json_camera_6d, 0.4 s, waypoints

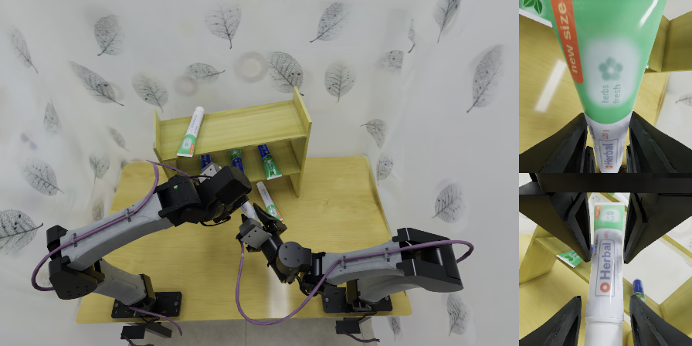R -23 106 776, -52 -72 47, 71 -66 -25, 39. L -62 62 774, 27 -5 96, 74 -62 -24, 35. Camera 959, -2 -57 -82
{"right": {"position": [-0.023, 0.106, 0.776], "rotation": [-0.487, -0.202, -0.850, 0.705, -0.665, -0.246], "gripper": 0.039}, "left": {"position": [-0.062, 0.062, 0.774], "rotation": [-0.609, -0.781, 0.135, 0.744, -0.622, -0.242], "gripper": 0.035}}

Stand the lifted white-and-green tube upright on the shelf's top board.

{"right": {"position": [-0.016, 0.114, 0.771], "rotation": [-0.489, -0.202, -0.849, 0.705, -0.664, -0.248], "gripper": 0.060}, "left": {"position": [-0.063, 0.061, 0.774], "rotation": [-0.612, -0.781, 0.126, 0.744, -0.622, -0.242], "gripper": 0.026}}
